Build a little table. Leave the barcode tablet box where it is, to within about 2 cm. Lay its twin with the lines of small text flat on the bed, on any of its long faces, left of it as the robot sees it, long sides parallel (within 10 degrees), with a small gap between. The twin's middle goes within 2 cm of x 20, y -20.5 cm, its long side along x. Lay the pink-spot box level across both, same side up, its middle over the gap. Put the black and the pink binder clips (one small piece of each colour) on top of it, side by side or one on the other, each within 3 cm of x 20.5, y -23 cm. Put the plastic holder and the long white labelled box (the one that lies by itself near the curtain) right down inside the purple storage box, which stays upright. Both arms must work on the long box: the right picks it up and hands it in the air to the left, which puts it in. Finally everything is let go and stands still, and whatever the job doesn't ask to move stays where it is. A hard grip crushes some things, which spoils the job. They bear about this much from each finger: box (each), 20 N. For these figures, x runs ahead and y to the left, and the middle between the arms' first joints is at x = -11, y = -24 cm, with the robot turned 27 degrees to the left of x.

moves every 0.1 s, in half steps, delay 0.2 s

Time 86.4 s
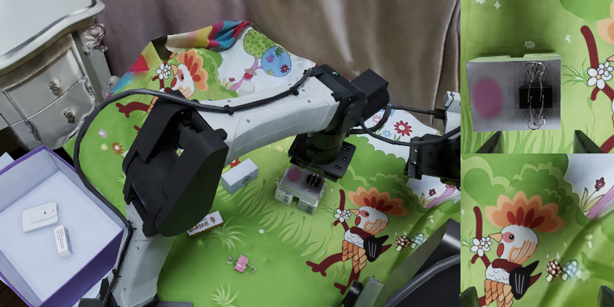C554 R589626333506595532597501477071 L544641343512598518586498450043

L452502454508556503500
L452504454510556501500
L451506452510558499505
L451506450508558499505
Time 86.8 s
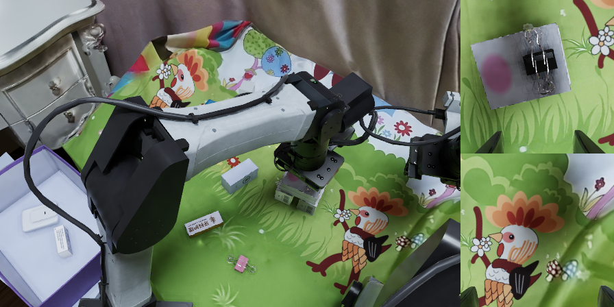C554 R589626333506595532597501477071 L537640337517597520570502429043

L451508452508558501500
L451510452508558499500
L451512452508560499500
L451512450508560499500
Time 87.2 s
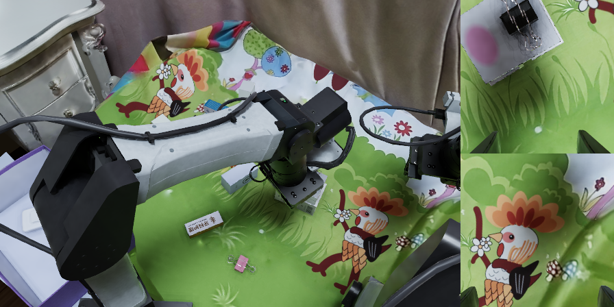C554 R589626333506595532597501477071 L530641331521596519551506414047

L452512454508558499505
L452512456508556499505
L452514456508556499500
L452516454508558499500
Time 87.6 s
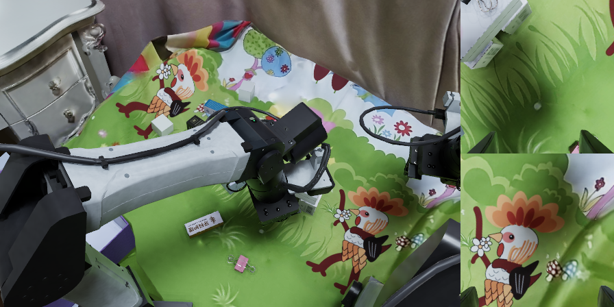C554 R589626333506595532597501477071 L523642324525596516525510404050

L452516454508558497500
L449518452506558497500
L451522452506558499500
L455528452506556499500
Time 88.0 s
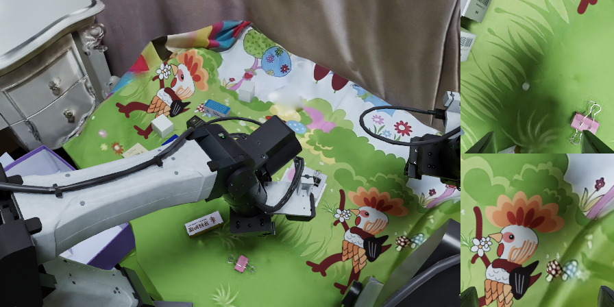C554 R589626333506595532597501477071 L516643317529595513498514401052

L469524465502542500500
L475528470500534500505
L479532474500528500505
L479534474500526498500
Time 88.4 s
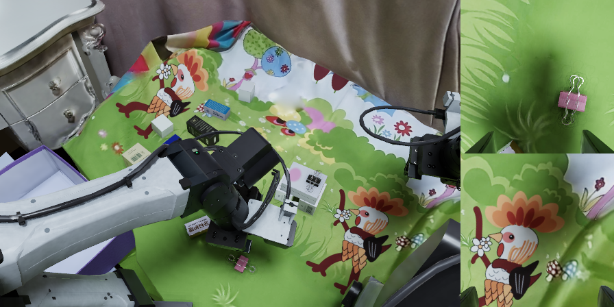C554 R589626333506595532597501477071 L510646312531595509473518406054

L484528479500522496500
L491524485498514496500
L493526487498508496500
L495528488496504496500
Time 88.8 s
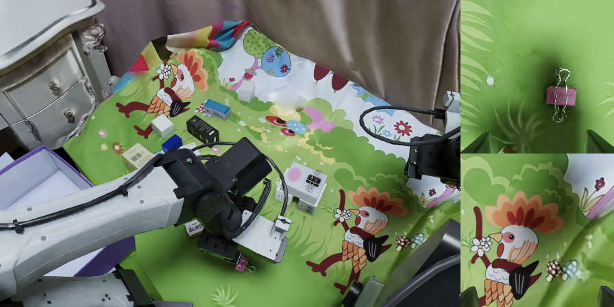C554 R589626333506595532597501477071 L508649310531595507463519409056

L493530489
L495524488
L493520489
L493518489
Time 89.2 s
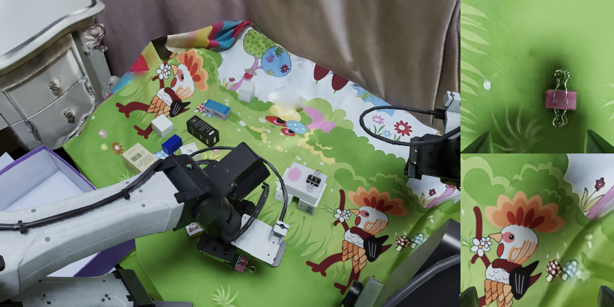C554 R589626333506595532597501477071 L508652310532594507462520410056

L493516489
L493516489
L493516489
L495510492
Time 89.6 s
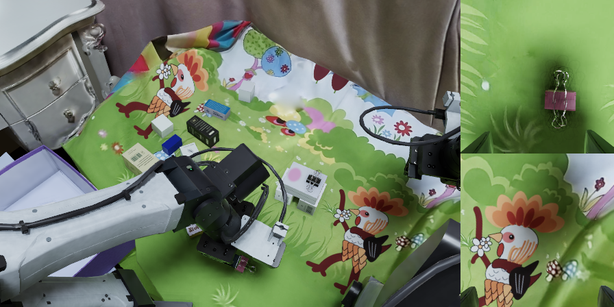C554 R589626333506595532597501477071 L508652309532594507461519410056

L498504496
hold
hold
hold
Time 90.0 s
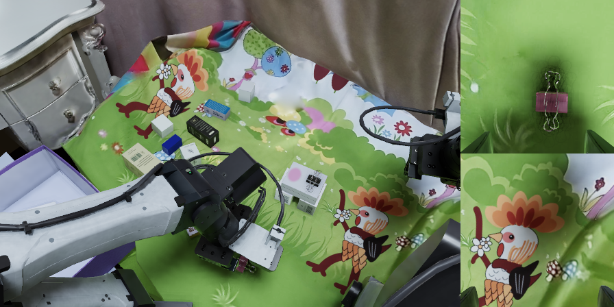C554 R589626333506595532597501477071 L507654308532594504461517410056

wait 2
L500514500
L502530500
L502550498497500508500
L499560494493500513500
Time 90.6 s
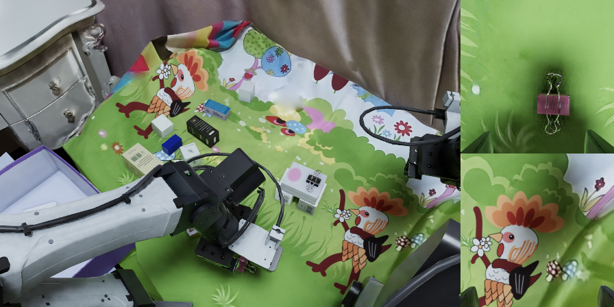C554 R589626333506595532597501477071 L508655309534594505461519410056

L497556494493500515500
L495548492492500519500
L497540494492500521500
L498534496492500521500
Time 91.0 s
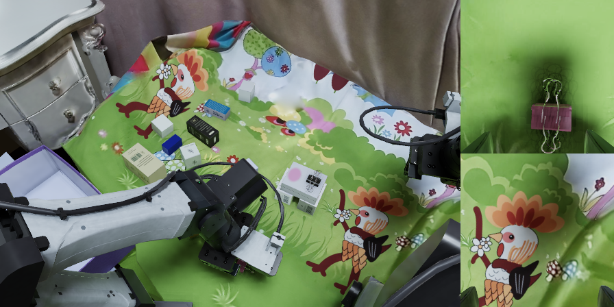C554 R589626333506595532597501477071 L508664308530595502460514409056

L504522502496498516500
L511512507499498512500
L515508511499498510495
L515506513499498510495
